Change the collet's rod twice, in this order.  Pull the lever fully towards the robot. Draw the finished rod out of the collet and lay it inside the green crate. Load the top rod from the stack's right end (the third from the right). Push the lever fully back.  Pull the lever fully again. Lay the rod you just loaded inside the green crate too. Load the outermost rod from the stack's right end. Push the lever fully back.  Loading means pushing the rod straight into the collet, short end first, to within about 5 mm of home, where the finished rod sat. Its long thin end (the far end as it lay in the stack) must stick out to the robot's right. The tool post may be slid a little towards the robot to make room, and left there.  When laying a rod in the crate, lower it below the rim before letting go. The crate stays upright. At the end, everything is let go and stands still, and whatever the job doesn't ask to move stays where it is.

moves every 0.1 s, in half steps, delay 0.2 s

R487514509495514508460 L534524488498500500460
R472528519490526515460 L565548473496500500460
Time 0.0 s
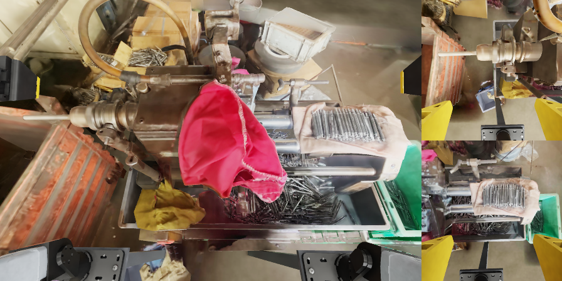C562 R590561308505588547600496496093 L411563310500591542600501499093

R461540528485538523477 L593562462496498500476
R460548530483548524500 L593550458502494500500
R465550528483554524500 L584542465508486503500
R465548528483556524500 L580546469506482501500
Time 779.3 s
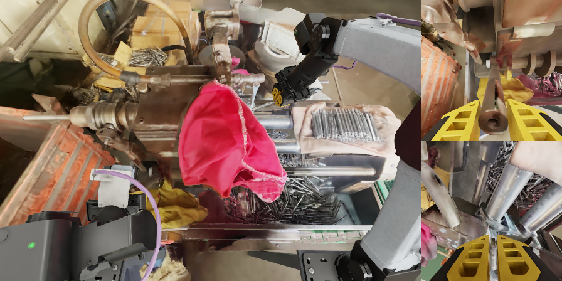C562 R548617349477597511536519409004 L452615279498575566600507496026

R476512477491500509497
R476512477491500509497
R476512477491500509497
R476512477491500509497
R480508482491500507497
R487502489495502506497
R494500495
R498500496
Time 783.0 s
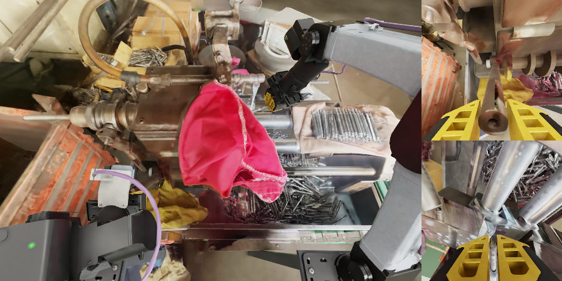C562 R543619346474596507538517409004 L452615279498575566600507496026

R481494494
R500496498
R518498504
R533500510
R551500516
R564496517502498500497
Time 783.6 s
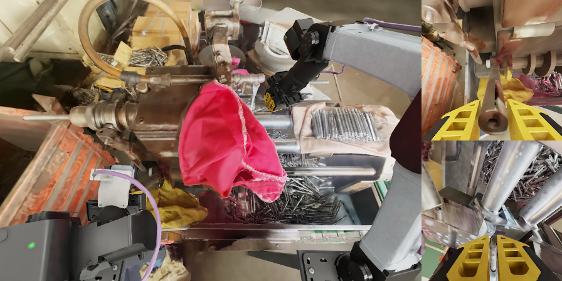C562 R542619346474596507539517409004 L452615279498575566600507496026

R576490519
R579466511505504491497
R580442505510506487497
R585422497514508481497
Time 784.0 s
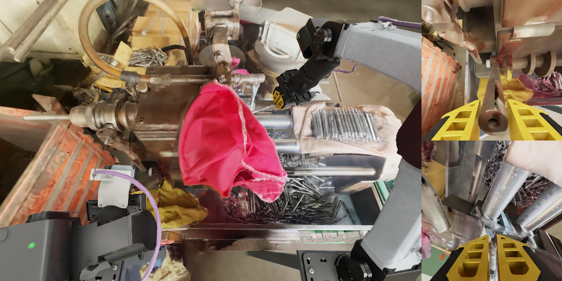C562 R551619348473596508538519409004 L452615279498575566600507496026

R593398496519510478497
R599378497523512474497
R603376495523512472497
R603382493523512470497
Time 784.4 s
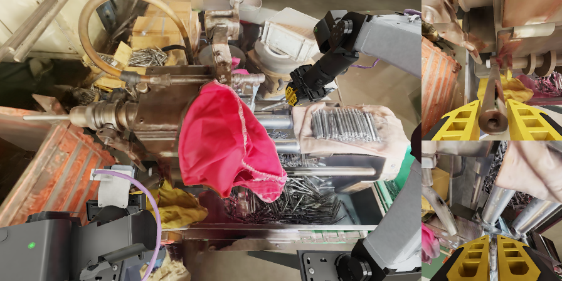C562 R558613348476596512534520408004 L452615279498575566600507496026

R606388490521512470497
R583414491515510473497
R559436494512506479497
R516474500505500489497
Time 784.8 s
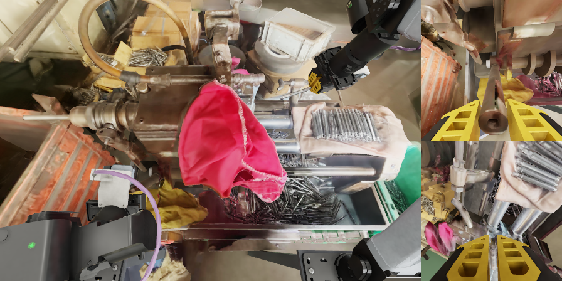C562 R571599348486596523530526408004 L452615279498575566600507496026

R488500503500496496497
R487502505
R475518505496498500497
R475530505494500501497
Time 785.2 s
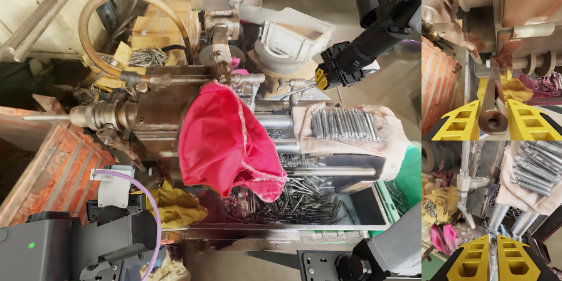C562 R570598348487596523531526409004 L452615279498575566600507496026

R475540507492500503497
R483534508494502503497
R487528509496502504497
R489524509
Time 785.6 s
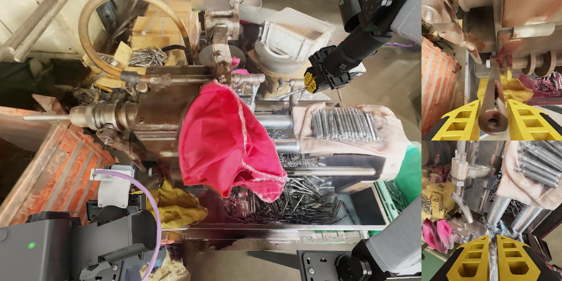C562 R564601347486597519534523409004 L452615279498575566600507496026

R489522509498502504497
R489524509
R493520509
R495520509498502502497
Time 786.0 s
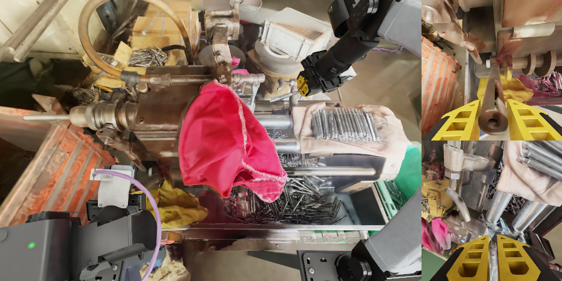C562 R561605347483597517534522408004 L452615279498575566600507496026

R495518508
R493520507498502502497
R497518508
R501514508
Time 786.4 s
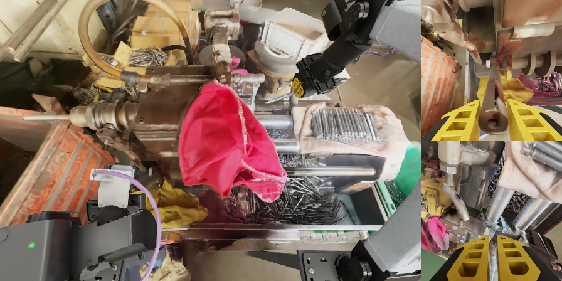C562 R558606348482597516534522408004 L452615279498575566600507496026

R505512507
R507510507
R507508507
R507508507
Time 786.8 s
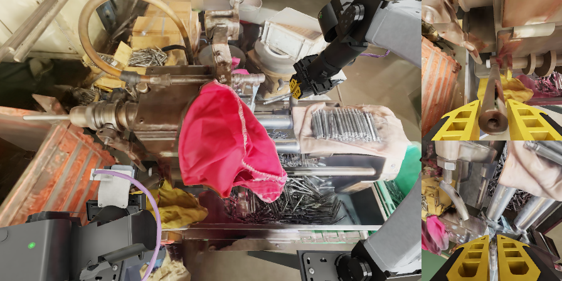C562 R558607348481597516534522408004 L452615279498575566600507496026

R507508507
R507508507
R509508507
R507506507
R508502505
R508498505
R508498505
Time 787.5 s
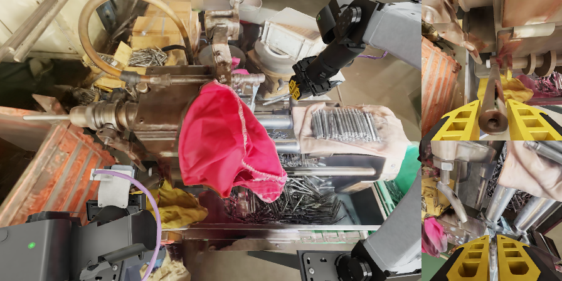C562 R557608348482597515533521408004 L452615279498575566600507496026

R508498505
R508498505
R508498505
R508498505
R508498505
R508498505
R506498505
R506498503
R504498502
R504496502
R504498502
R504498502
R504498502
R504498502
R504498502
R504498502
R504498502
R488510501498498502497
R474522499495498506497
R462530498493496507497
R456530495493496509497
R458522493495496508497
R461520492495496508497
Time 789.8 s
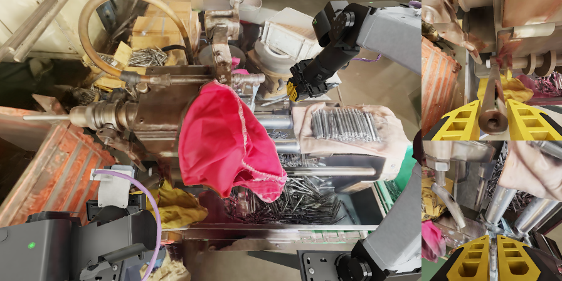C562 R556612349480597513533519408004 L452615279498575566600507496026

R465520488493496507497
R469524487491496507497
R470524485491496505497
R472522485493496505497
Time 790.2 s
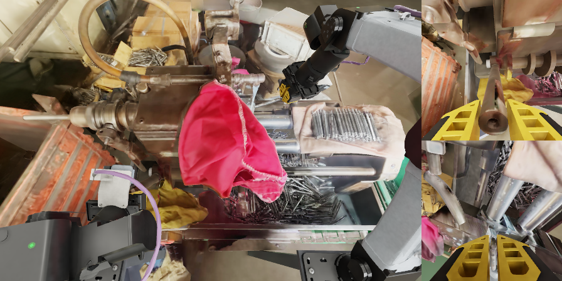C562 R552614349478597512534519408004 L452615279498575566600507496026

R472518485493498505497
R473518485493498505497
R476520483493498505497
R478518483493496505497
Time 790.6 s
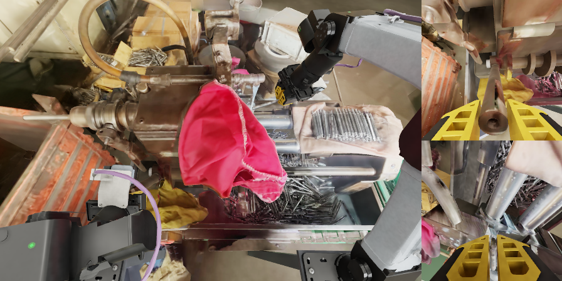C562 R550616349477597511534519408004 L452615279498575566600507496026

R480518484493496505497
R484514484494496503497
R484512484494498503497
R486512484494498503497
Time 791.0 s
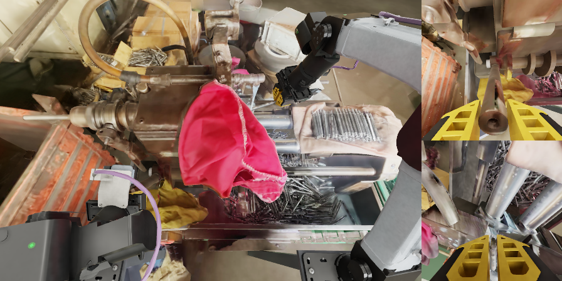C562 R548617349476597511534518408004 L452615279498575566600507496026

R486512484494498503497
R486510484494496503497
R486510484494496503497
R486510484494496501497
R488510485494496501497
R488508485494496501497
R488508485496498502497
R488508485496498502497
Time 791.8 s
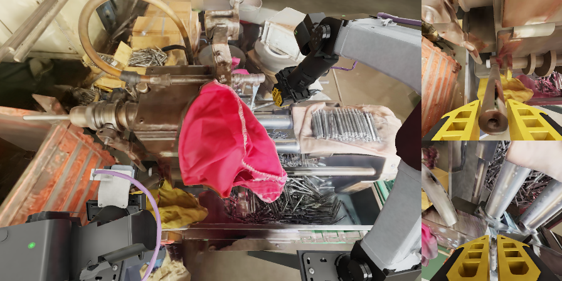C562 R548617349476597510534518408004 L452615279498575566600507496026

R488508485496498502497
R488506485494496501497
R488506485496496502497
R490504485496496502497
R493504487
R493504487
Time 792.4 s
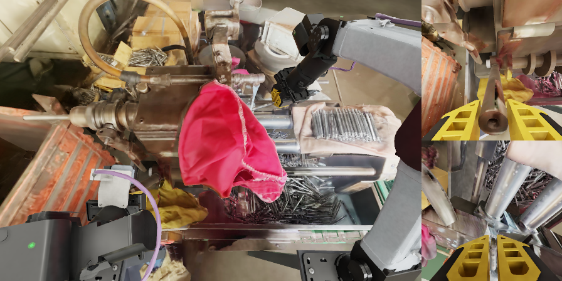C562 R547618348476597510534518408004 L452615279498575566600507496026

R493504487
R493504487
R493504487
R493504487
R493500491
R495498493
R496496498
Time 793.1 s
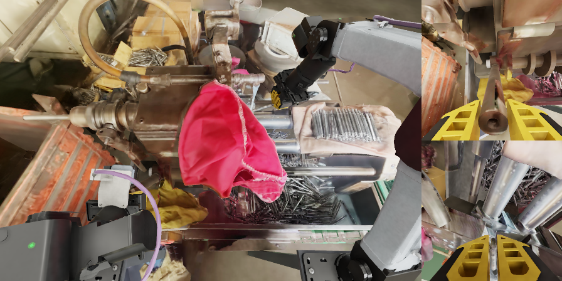C562 R547619347475597508534517408004 L452615279498575566600507496026

R498496498
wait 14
R492494497500498502497
R485490494500494504497
R481490492500492502497
R483490492502490502497
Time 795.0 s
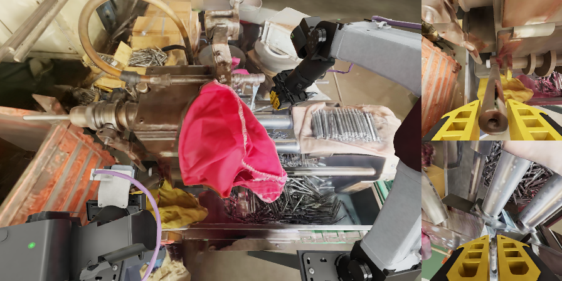C562 R546619347475596508535517408004 L452615279498575566600507496026

R487492494502490500497
R491492495502490500497
R494492495502492500497
R494492495502492500497
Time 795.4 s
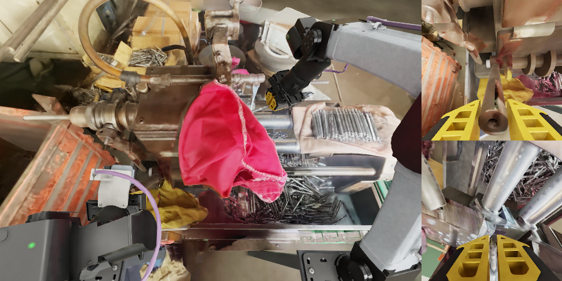C562 R543619346473596507539517410004 L452615279498575566600507496026

R492492495502494500497
R491492493
R489492493498498500497
R487492490
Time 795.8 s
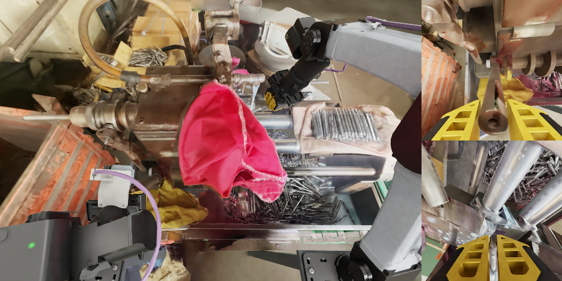C562 R542618346473596507541518411004 L452615279498575566600507496026

R491496491496502500497
R493500491496506500497
R495500491496506500497
R497500492496504500497
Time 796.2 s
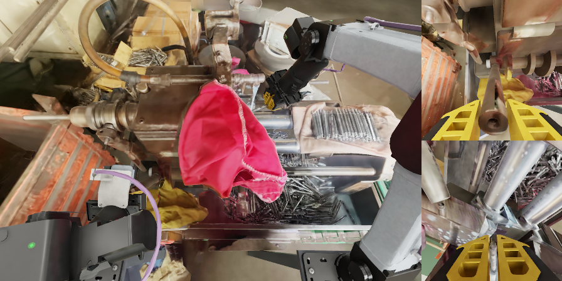C562 R541618346473596508541519411004 L452615279498575566600507496026

R499498492
R499498492
R499498492
R499498492
R499498492
R499498492
R499496494
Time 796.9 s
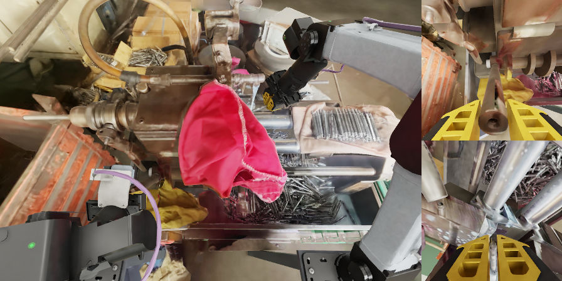C562 R541619346473596508540518410004 L452615279498575566600507496026

R499496494
R499496494
R499496494
R499496494
R502500484490514497508
R503502476482524496500
R506504468476534495500
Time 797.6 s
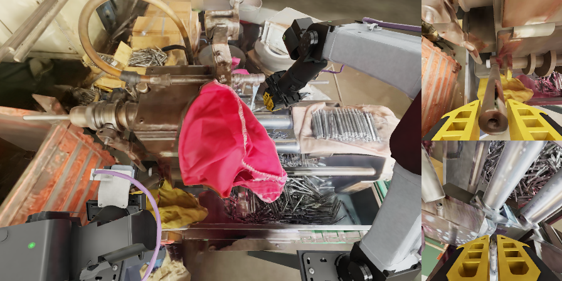C562 R541619346473596507539517409005 L452615279498575566600507496026

R506506464474538495500
R504504464472540499500
R502502464472538501500
R501500472478530502500
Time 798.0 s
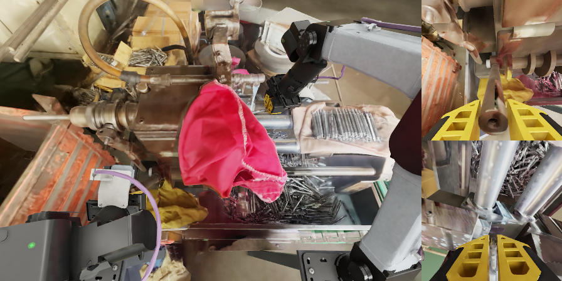C562 R542620342475597501523507403005 L452615279498575566600507496026

R501498474482526502500
R499496476482524502500
R497494475482524502500
R494492481485522506500
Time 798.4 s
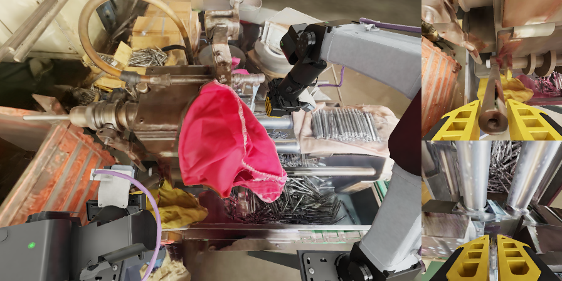C562 R542620339475597496509498400005 L452615279498575566600507496026

R491490487487520511500
R491492493490514513500
R488490497492510515500
R488490499494506513500
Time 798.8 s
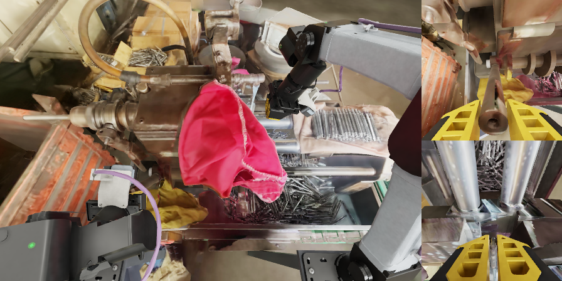C562 R541620337474596492500492400005 L452615279498575566600507496026

R492490501496504514500
R494492501497502512500
R496492502499502510500
R498492502499502508500
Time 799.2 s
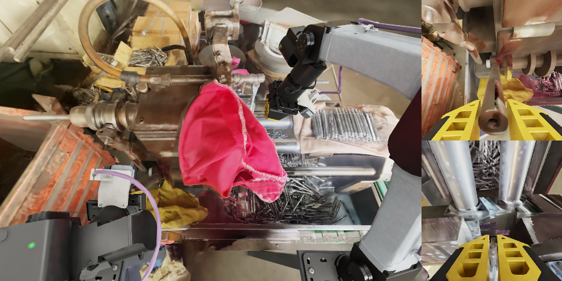C562 R540620337472596492499491400005 L452615279498575566600507496026

R498494502499502508500
R498492502499502508500
R498492502499502508500
R498492502499502508500
R498492502499502508500
R498492502499502508500
R498494502499502508500
R496494502499502508500
R496494502
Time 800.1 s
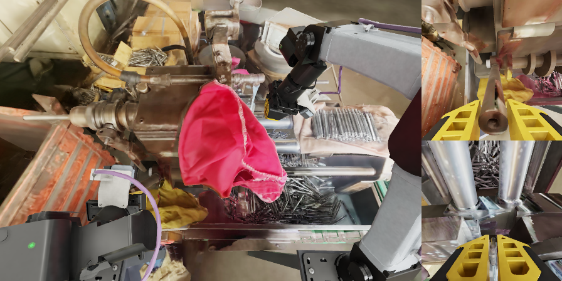C562 R540619337471595491498491400005 L452615279498575566600507496026

R498494502
R498496502
R500496502
hold
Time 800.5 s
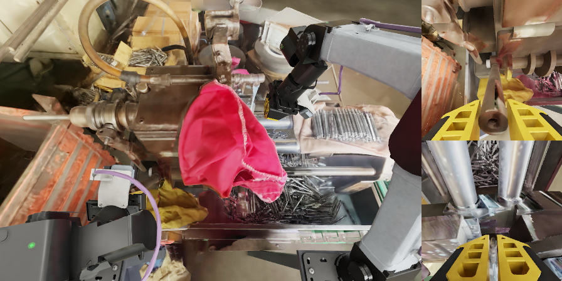C562 R540619337469595491498490401005 L452615279498575566600507496026

hold
hold
R483488504503498508500
R465480506506494517500
R457480507506494517500
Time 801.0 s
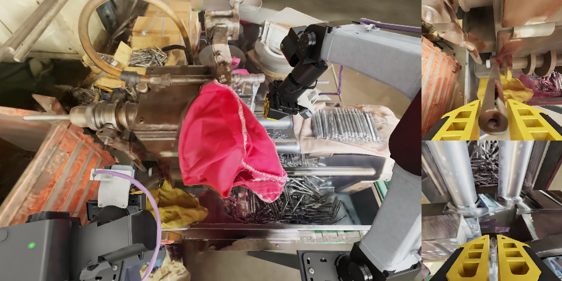C562 R540619337468594491498490401005 L452615279498575566600507496026

R455482507508494517500
R447482508509494513500
R441484507511496509500
R439486507511496507500
